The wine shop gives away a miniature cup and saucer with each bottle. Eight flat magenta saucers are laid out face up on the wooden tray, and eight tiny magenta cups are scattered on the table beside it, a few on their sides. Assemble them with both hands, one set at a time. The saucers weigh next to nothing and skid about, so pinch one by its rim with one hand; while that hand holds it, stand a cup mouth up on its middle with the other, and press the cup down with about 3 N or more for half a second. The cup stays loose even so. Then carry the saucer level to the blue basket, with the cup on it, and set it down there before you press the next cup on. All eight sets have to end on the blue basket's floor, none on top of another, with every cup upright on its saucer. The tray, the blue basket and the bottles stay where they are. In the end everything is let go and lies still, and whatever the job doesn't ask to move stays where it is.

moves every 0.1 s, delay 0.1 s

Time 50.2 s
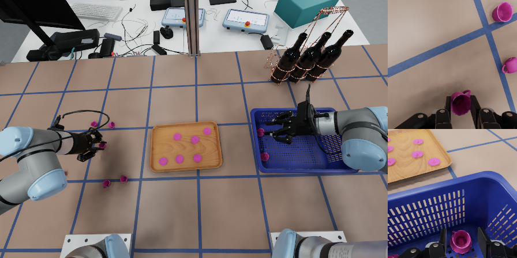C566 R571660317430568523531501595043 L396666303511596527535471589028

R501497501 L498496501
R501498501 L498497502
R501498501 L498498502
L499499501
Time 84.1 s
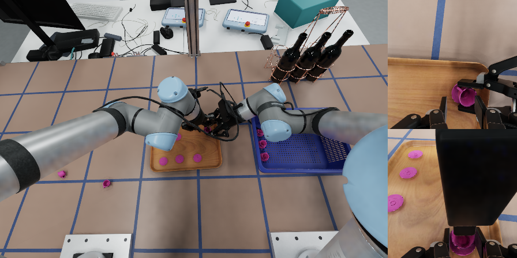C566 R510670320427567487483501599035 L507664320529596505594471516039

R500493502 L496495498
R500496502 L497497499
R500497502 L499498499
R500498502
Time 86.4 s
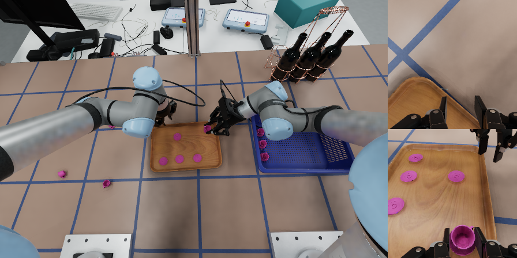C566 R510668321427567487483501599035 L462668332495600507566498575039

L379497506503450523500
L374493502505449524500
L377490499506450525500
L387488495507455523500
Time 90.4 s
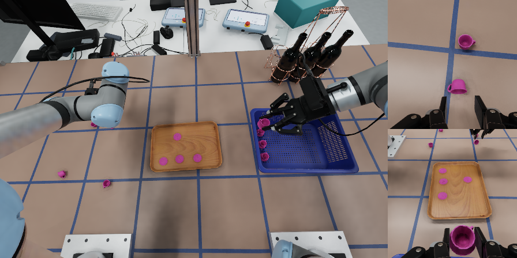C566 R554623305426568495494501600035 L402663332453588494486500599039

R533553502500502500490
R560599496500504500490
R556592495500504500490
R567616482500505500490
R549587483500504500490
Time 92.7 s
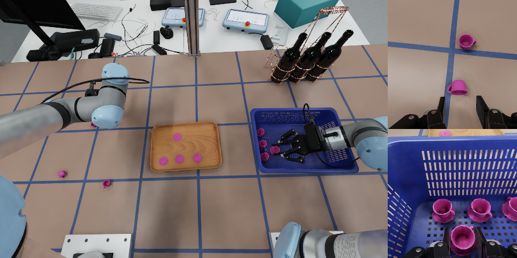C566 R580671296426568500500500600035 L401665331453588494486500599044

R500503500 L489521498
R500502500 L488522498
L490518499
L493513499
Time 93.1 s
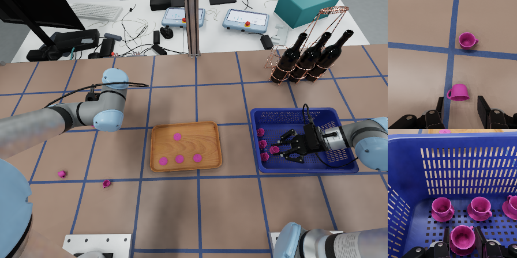C566 R580671297426568500500500600035 L399670331453588494487500599046

R499501500 L495509499
R499500500500500500514 L497505500
R499500500500500500509 L498503500
R500495500500500500509 L499502500500500500473
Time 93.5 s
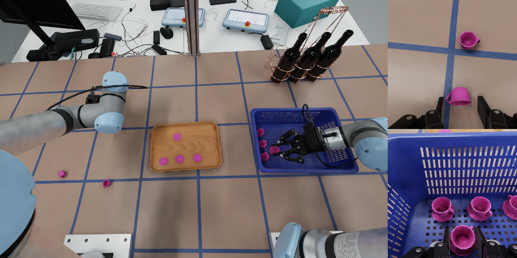C566 R580672297426568500500500600035 L398672331453588494487500599046

R500490500500500500509 L499502500500500500473
R502485500500500500508 L500501500500500500473
R504482500
R506480501 L500498500501500492482
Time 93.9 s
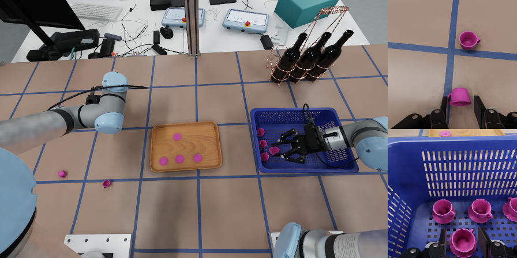C566 R580670296426568500500501600044 L397672331453588494487500599037

R508479501 L500496500502500484493
R504481501 L501495500503500476493
R501482501 L501493500503500472493
R497484500 L502493500504500469490
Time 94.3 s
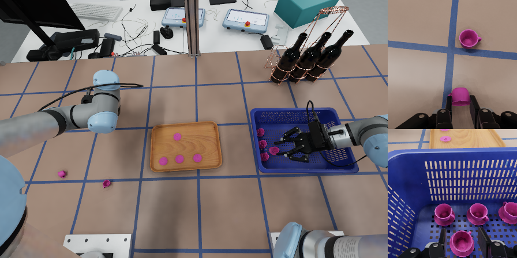C566 R581665296426568500501501600044 L397672331463593495487500599026

R495486500 L502493500504500468490
R493486501 L502493500505500468490
R492487501 L502493501505500468490
R492487501 L502493501505500468490
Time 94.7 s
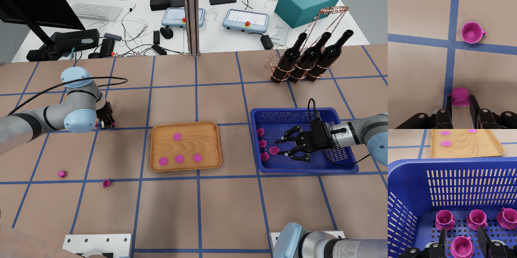C566 R580662296426568500500501600044 L397671331488599498487501599026

R492487501 L502494501505500468490
R492487501 L501494501505500467490
R492487501 L501495501505500467490
R492487501 L501496501505500467490
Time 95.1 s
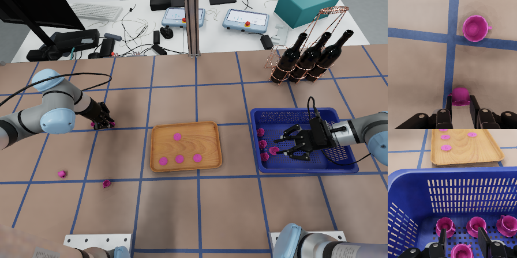C566 R578659296426568500500501600044 L398671331515599501487500599026

R492487501 L501496501505499468490
R492487501 L501497502504499468490
R492487501 L500497502504499468490
R492486501 L500498502504499468490
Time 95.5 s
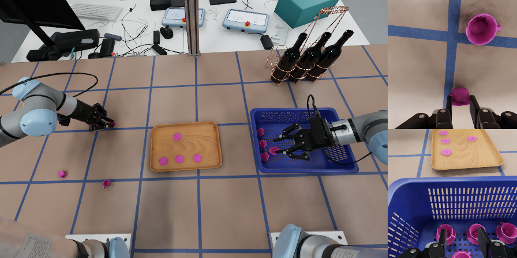C566 R575656296426568500500501600044 L398670330541591505487500599026

R491486501 L500499502505500467490
R491486501 L500500502505500467490
R491487500 L500500502505499467490
R492487500 L500501502504499475490
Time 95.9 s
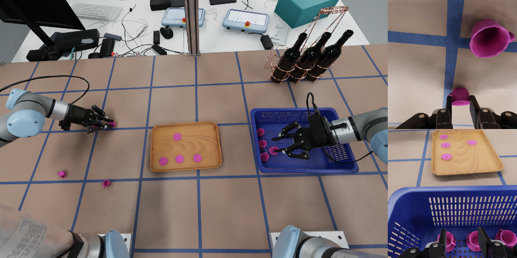C566 R573653296426568500500501600044 L398670330564576508487501599026

R492487500 L499501502503499483490
R492487501 L499500502502499491490
R492487501 L499500501501500496490
R492487501 L499500501500500498514
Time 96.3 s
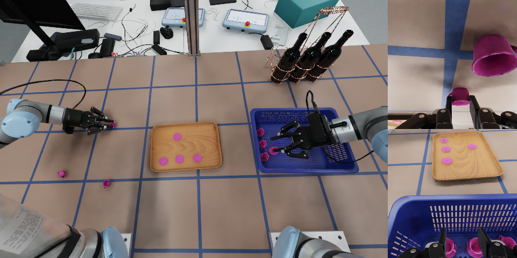C566 R571651296426568500500501600044 L398671331576564510487500599026

R492487501 L499500500500500499513
R492487501 L497495500500500500513
R491487501 L495491500500500500513
R491487501 L496488499503502507511
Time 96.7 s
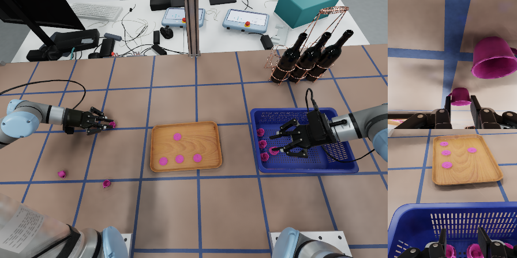C566 R569648296426568500500501600044 L398671331577563510487500599028

R491486501 L496486500506504514500
R492486501 L497487500509506521500
R492486501 L500490499510508525500
R492487500 L500492499511509527500
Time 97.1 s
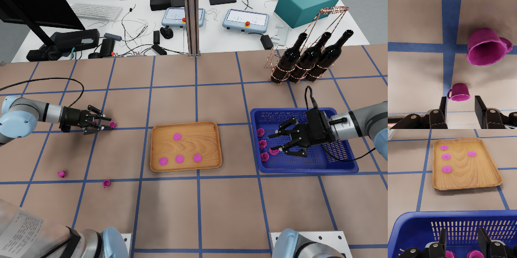C566 R567645296426568500500501600044 L397668330571570511490495599039

R492487500 L500493499512509528500
R491487500 L500494500512509529500
R492487501 L500495500512509528500
R493490501 L500496500509507522500
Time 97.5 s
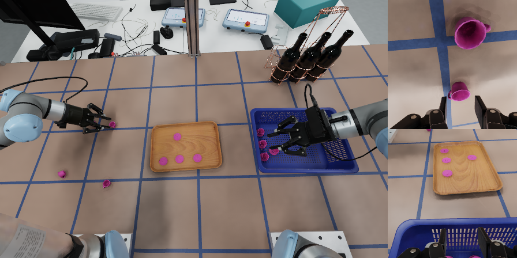C566 R565642296426568500500501600044 L397667330554583513500485599039

R494490501 L500496500509506521500
R494491501 L500496500508506519500
R495491501 L500496500508505518500
R495491501 L500496500508505518500
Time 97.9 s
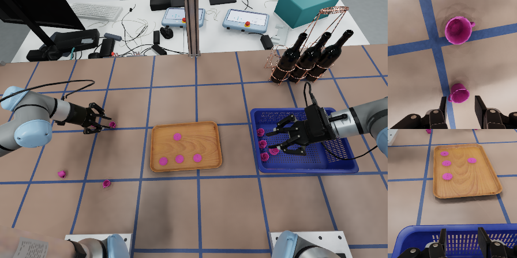C566 R563640296426568500500501600044 L397667330538591517509478597039

R495491501 L500496500507505517500
R496492500 L500496500507505516500
R496493500 L500496500506505515500
R496493500 L500496500506504513500
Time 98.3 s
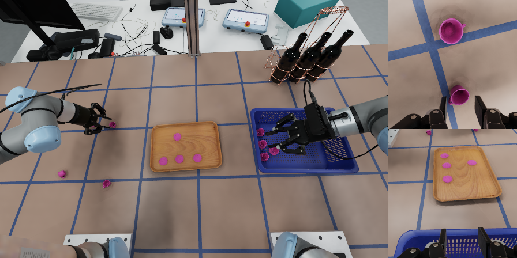C566 R562638296426568500500501600044 L397667330527594520516475595039

R497494501 L501497500506504512500
R497494501 L501497500505504511500
R497494501 L501497500505503510500
R497494501 L501497501504503510500
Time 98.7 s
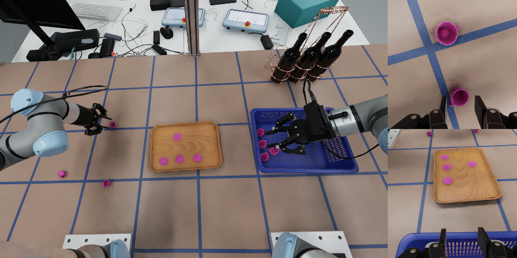C566 R561637296426568500500501600044 L396666330517596524523472593039

R498495501 L500497501504503509500
R498496501 L500497501503502507500
R497494501 L500494500502502505500
R495492500 L500491498502501503500
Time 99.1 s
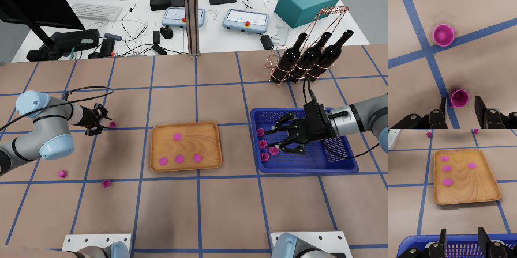C566 R560636296426568500500501600044 L396666330511596527526471592039

R496492500 L500491498
R497494500 L501493499
R498495501 L501495500
R499497501 L501496500
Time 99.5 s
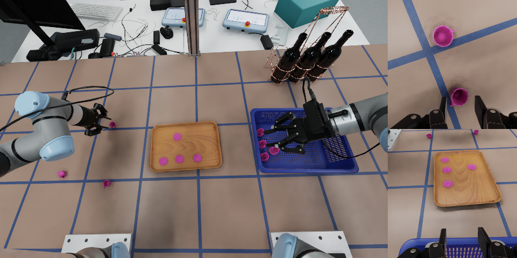C566 R559635296426568500500501600044 L396665329509596528528471592039

R500498501 L501497500
L501497500
L501498500
hold
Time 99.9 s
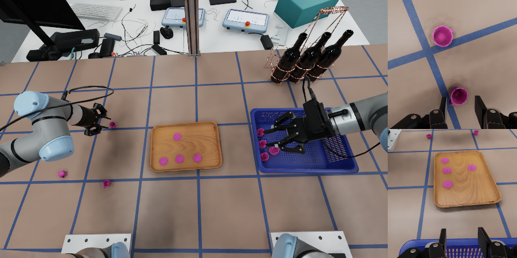C566 R559634296426568500500501600044 L396664329509596528528471591039

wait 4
L500506502499498500500
L501512504499496500500
L501517505500495500500
L501519507500496500500
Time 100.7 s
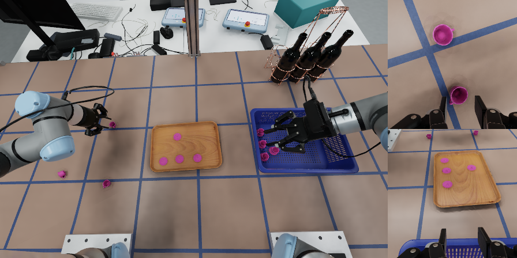C566 R559634296426568500500500600044 L397665329508596528527471592039

L501519507500497500500
L501519506
L501518505
L500515505
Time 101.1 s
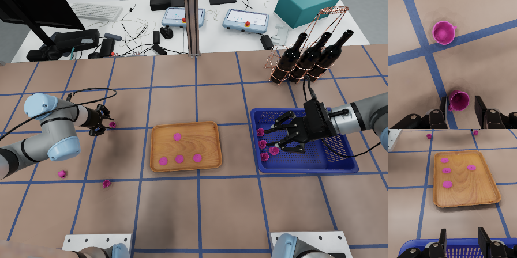C566 R559634296426568500500500600044 L397669331507596528524471593039

L500511504
L500507503
L500504502
L500502502
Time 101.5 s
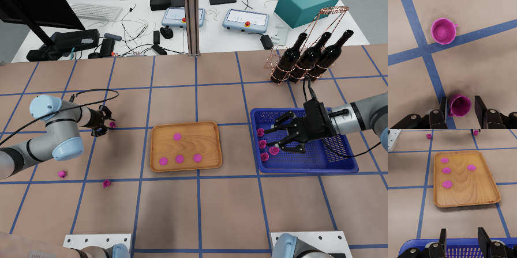C566 R559634296426568500500500600044 L397672331507596528524471593039

L499501501500500500480
L499501501500500500480
L499500500500500500480
hold
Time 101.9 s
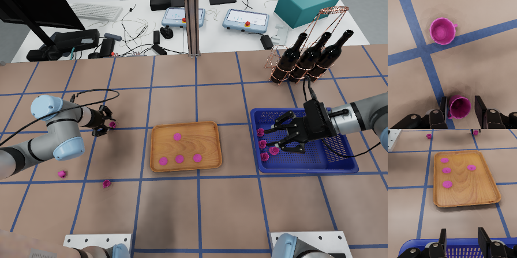C566 R559634296426568500500500600044 L397673332507596528524471593035

L500494500500500500488
L500489500500500500492
L500485500500500500492
L500481500500500500492
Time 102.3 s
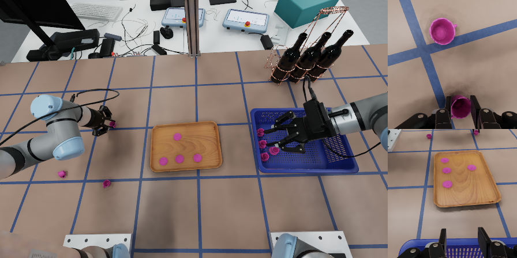C566 R559634296426568500500500600044 L397672332507596528524471593027

L500479500
L500479500
L500483500
L500488500
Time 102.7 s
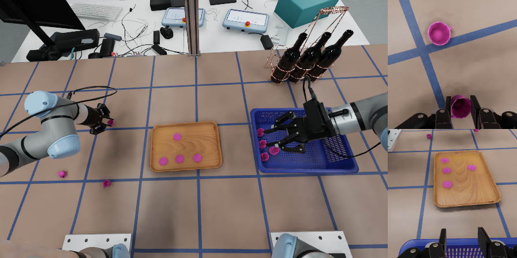C566 R559634296426568500500500600044 L397668332507596528524471593028

L500492500
L500495500
L500497500
hold
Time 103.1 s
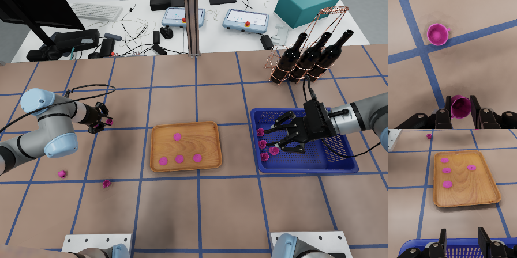C566 R559634296426568500500500600044 L397666332507596528524471593028

hold
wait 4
R495503502
R480512507500496500500
R457527512500492500500
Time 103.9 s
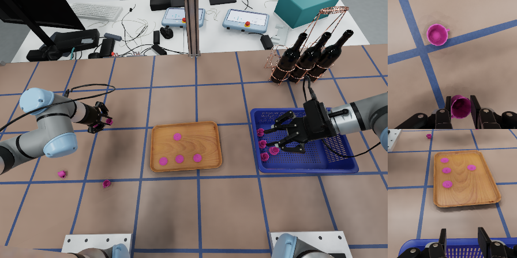C566 R559634296426568500500500600044 L397665332507596528524471593028

R429543514500487499500
R401558512500482499500
R378569503500479500500
R399556499500483500500
